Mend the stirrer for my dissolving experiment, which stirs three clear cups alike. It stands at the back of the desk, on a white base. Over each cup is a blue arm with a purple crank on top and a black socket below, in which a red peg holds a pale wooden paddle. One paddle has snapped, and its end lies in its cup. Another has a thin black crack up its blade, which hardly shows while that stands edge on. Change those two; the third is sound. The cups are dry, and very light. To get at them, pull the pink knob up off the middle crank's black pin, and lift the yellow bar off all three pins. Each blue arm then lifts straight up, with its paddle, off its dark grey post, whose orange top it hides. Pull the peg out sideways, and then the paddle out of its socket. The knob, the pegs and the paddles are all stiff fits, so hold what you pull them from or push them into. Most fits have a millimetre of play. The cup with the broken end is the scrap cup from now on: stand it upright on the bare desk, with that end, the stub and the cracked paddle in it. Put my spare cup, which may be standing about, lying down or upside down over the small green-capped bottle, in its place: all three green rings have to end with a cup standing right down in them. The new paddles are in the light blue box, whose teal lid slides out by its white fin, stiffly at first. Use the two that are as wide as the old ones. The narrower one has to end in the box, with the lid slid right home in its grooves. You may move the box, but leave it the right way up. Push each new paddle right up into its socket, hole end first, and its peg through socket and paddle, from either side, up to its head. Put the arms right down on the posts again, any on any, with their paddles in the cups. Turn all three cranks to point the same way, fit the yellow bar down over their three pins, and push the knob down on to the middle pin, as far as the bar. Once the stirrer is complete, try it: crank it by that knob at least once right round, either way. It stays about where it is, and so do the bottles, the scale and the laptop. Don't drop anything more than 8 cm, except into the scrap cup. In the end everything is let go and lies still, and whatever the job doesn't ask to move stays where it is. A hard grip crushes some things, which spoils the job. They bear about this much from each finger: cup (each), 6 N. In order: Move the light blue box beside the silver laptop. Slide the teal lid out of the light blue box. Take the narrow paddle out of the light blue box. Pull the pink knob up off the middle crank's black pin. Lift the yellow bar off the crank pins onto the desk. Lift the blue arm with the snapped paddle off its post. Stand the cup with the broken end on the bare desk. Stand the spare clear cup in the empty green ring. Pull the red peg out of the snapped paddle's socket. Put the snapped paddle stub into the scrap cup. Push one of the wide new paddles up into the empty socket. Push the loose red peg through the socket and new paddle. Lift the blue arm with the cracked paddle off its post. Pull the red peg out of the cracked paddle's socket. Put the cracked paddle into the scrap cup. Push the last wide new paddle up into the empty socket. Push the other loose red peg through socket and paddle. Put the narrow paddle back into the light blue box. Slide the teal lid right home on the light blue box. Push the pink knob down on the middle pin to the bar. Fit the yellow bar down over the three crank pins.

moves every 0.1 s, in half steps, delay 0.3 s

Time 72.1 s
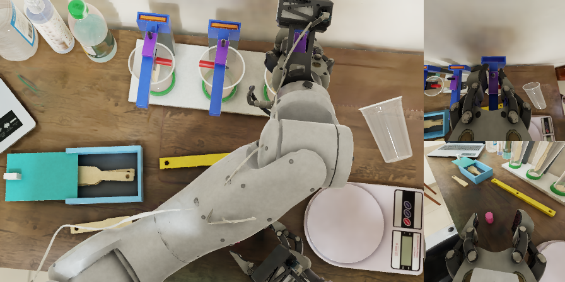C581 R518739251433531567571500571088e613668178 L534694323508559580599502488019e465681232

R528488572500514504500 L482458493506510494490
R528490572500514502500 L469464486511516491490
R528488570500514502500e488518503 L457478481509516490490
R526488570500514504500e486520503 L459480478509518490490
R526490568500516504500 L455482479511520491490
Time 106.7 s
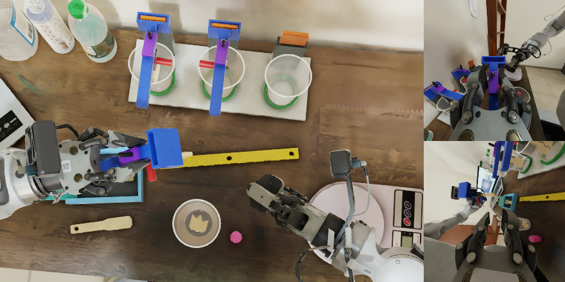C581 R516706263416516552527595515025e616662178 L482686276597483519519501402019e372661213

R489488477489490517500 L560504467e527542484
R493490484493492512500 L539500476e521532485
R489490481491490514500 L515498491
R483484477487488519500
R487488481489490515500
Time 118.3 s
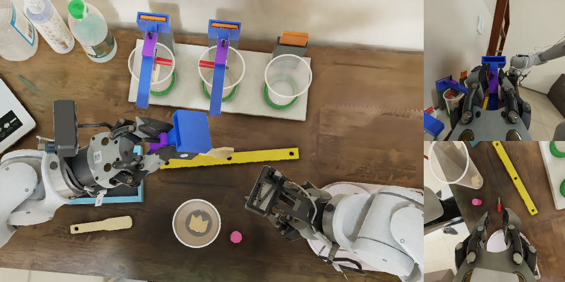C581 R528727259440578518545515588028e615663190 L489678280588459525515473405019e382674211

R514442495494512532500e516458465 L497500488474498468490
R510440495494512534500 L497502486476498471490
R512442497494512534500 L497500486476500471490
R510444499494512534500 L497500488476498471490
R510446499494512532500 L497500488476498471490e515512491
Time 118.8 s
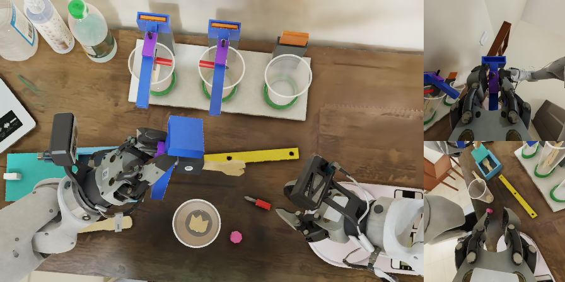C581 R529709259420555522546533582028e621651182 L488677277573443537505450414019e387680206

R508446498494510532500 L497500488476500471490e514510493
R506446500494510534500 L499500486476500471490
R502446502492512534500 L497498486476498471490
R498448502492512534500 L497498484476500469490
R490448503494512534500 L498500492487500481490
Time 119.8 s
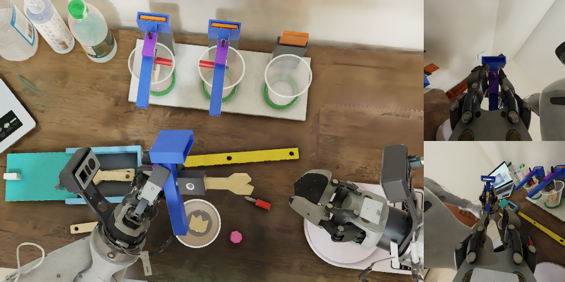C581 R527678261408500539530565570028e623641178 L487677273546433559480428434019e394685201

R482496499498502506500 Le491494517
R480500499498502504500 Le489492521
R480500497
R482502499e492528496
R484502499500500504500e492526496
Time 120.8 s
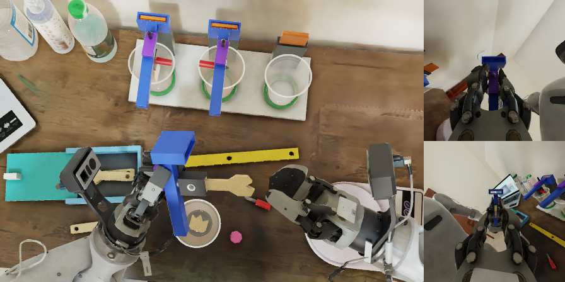C581 R519674263410489543524570567028e621651178 L487677273546434559480428434019e393684205

hold
hold
hold
hold
hold
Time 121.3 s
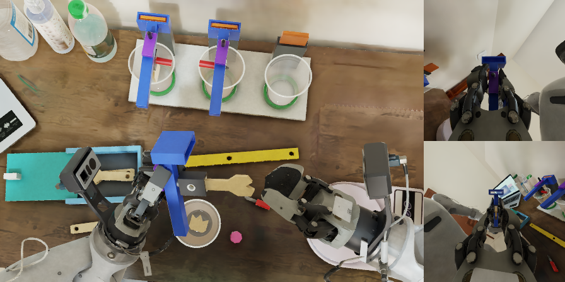C581 R518674263410489543523570567028e621652178 L487677272547434558480428434019e392684207

hold
hold
R486506501500500502500
R474508502
R474508502
R486502501
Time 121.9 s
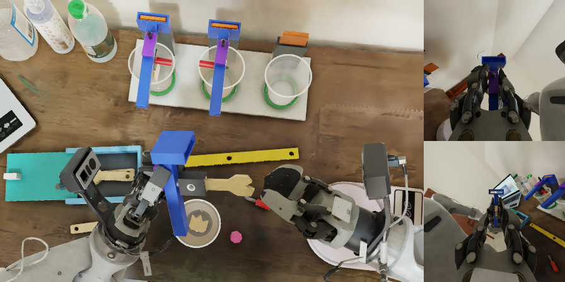C581 R517675263410489543523570567028e620653178 L487677272547434558480428434019e392684207

R488504501
R488504501
R488504501
R488504501
R488504501
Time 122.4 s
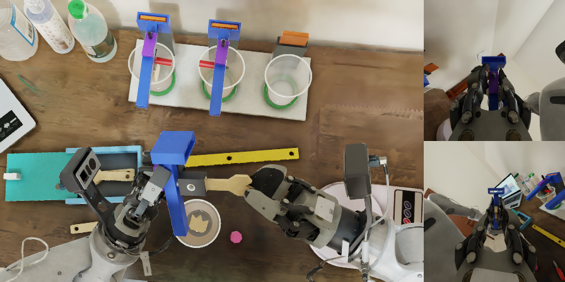C581 R512676263410489543523571567028e618659179 L487677272547434558480428434019e392684207

R490504503
R490504503
R494502502
hold
hold
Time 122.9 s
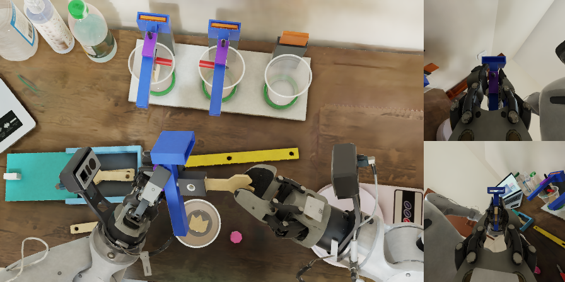C581 R509677263410488543523571567028e617661180 L487677272547434558480428434019e392684207

R502502500500500500472
R502502500500500500472
R502500500500500500485
hold
hold
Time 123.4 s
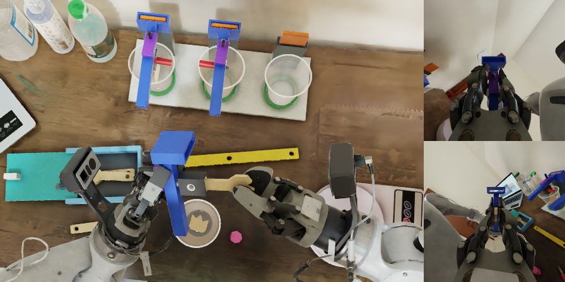C581 R509677263410488543523571567005e616662180 L487677272547434558480428434019e392684207

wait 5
R506498500
R512498501
R514498501
R508500500
R508500500
R510498501
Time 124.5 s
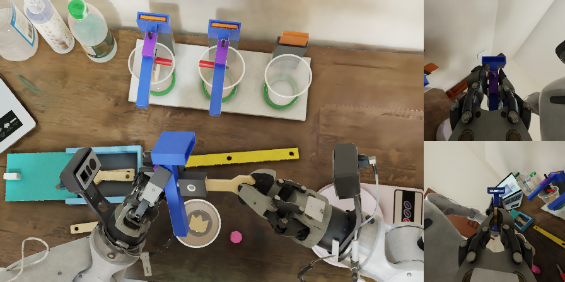C581 R510677263410488542522571567005e617661180 L487677272547434558480428434019e392684207

R512498501
R510498501
R506500500
hold
hold
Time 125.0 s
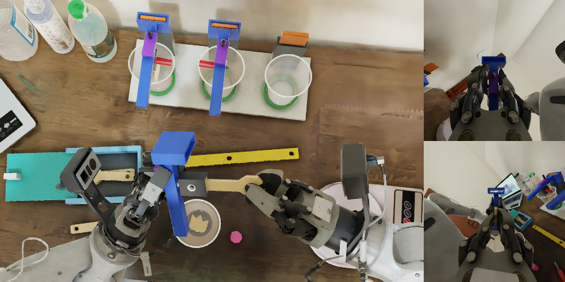C581 R513676263410488542522571567005e618658179 L487677272547434558480428434019e392684207

hold
R520496499
R538490498
R542492498
R538496496
R514510493505494486497 L483492513509498513490e475478523
R493520490512486475497 L468484526521494525490e456462531
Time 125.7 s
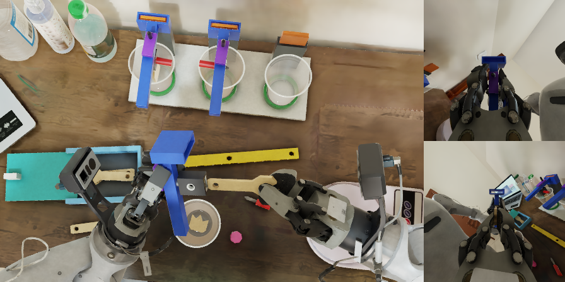C581 R519674263410488542522571567005e620653179 L487677273546434559480428434019e391682208

R481518491516482473497 L460478532526494530490
R478518493516482473497 L462478532526494530490
R476518493516484473497 L462480532526494530490
R476516493518484473497 L462480532526494530490
R475514488518482473497 L460480532526494530490
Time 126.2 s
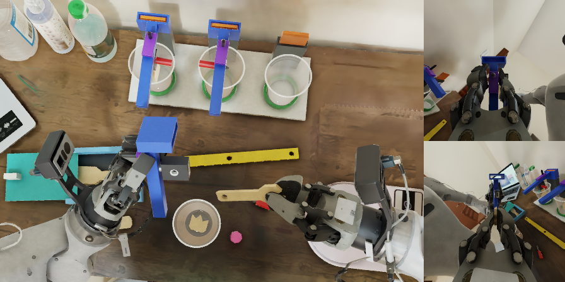C581 R518679260405503531526560576004e621651180 L479674279557435551497437422019e383675213

R475516490516482473497 L460478532526494530490
R473516490516482473497 L462480534526494530490
R473516488516480473497 L462480534526494530490
R473514488516480473497 L460480534526492532490
R473514490518482473497 L460480534526492532490
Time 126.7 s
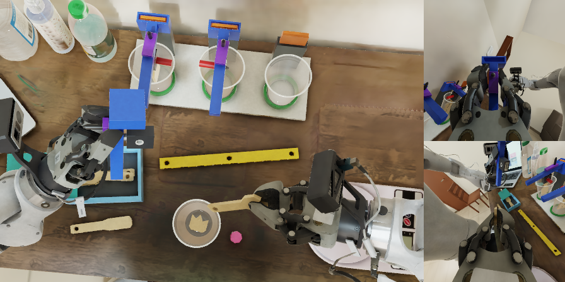C581 R513685257405526518527541587004e619656184 L469669287571442540516458411019e374663217

R471514488518482475497 L460482534524494529490
R471516488516480475497e476538537 L460482534524494529490
R471516488516480473497e472540540 L460482534526494530490
R471512490518482475497 L460482536526492530490
R471514488516480475497 L475488523515494517490
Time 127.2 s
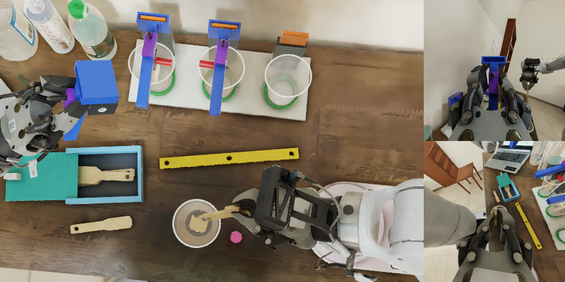C581 R508691254413549507520523595004e615663193 L459664296583455533529486405019e368651219

R471516486516480473497 L492494508506498506490
R469514488516480475497
R469514486516480475497
R478506493511488485497
R480504493509488488497
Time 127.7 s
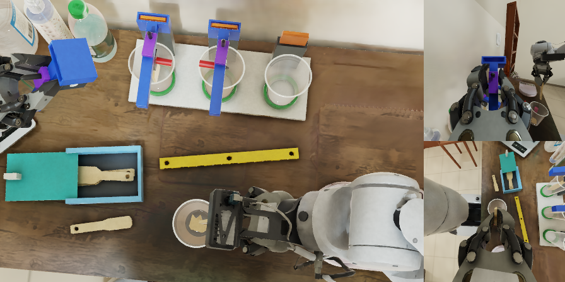C581 R502697251428569501507506600004e608669204 L453661300588463531534501406019e366645219

R484512493509488483497
R480510493509488484497
R486504495506492492497e496482534
R490504495504494492497e502474532
R496508500507494488497
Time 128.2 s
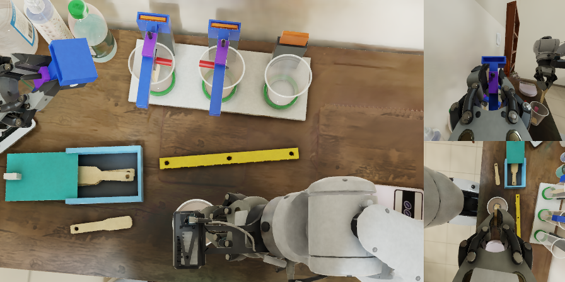C581 R498700250439580500496497600004e602671214 L453661300588463531534501406019e366645219

R490506497507494490497
R490506495507494490497
R490506495507492490497e494472536
R490504495504492492497e498464538
R498502500504496494497
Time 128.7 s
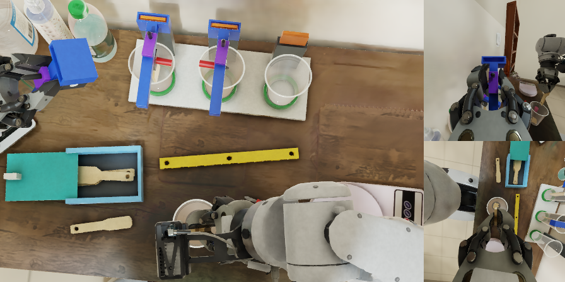C581 R496702249446584501491493599004e600669220 L453661300588463531534501406019e366645219

hold
hold
hold
hold
hold
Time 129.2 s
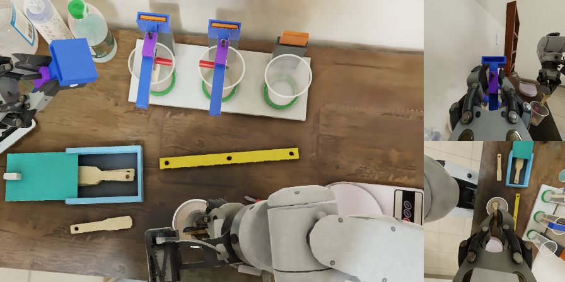C581 R495702248449586502488491599004e600665224 L453661300588463531534501406019e366645219

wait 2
R500512500
R500524498
R502542494
R502556494e507502488
R502538494e506494498
R506534498
R504534504
R504538498
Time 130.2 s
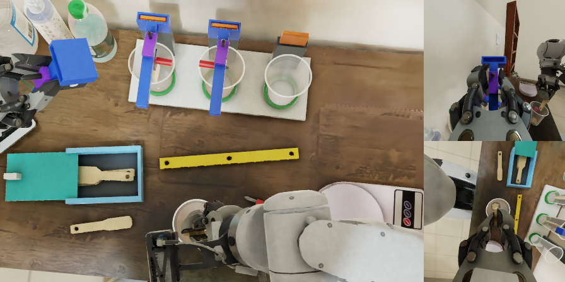C581 R495711247449586502488491599004e600667223 L453661300588463531534501406019e366645219

R502524496
R502520496
R502520498
R502522498
R502518498
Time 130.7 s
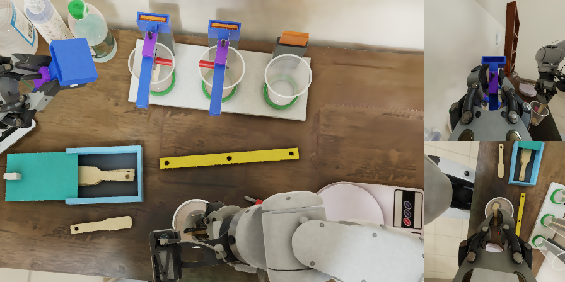C581 R495717248449586502488490599004e600668221 L453661300588463531534501406019e366645219

R500516496
R500514496
R500514498
R500514498
R500510498
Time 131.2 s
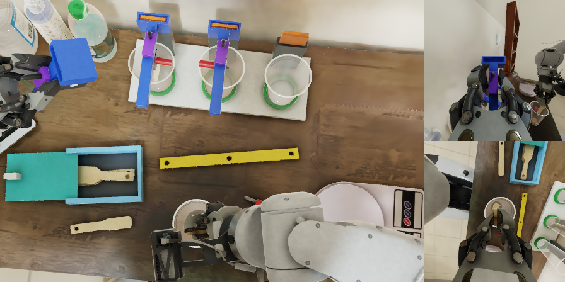C581 R495720248449586502488490599004e600669220 L453661300588463531534501406019e366645219

R500506496
R500504498
R500502498498500500515
R500502498498500500515
R500502498498500500511
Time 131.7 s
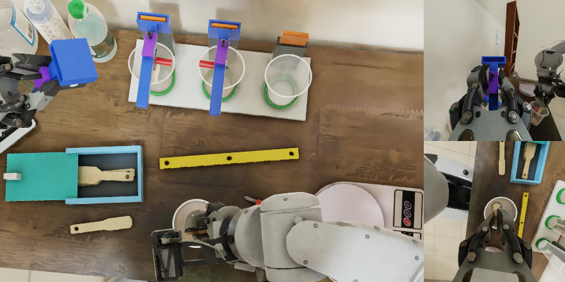C581 R495722248449586502488490599004e600669220 L453661300588463531534501406019e366645219

hold
hold
hold
hold
hold
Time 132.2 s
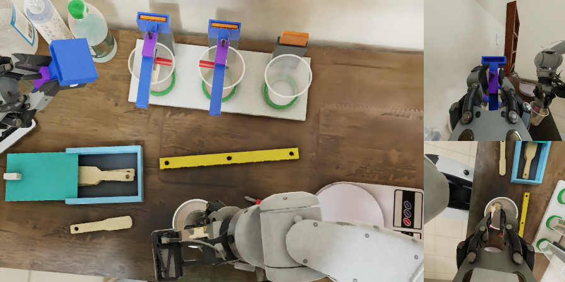C581 R495722248449586501488491599018e600669221 L453661300588463531534501406019e366645219

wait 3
R489476509500500498526
R477452517500502498526
R454466533502504498515
R442496541500502496500
R436510540498502494500
R459506524
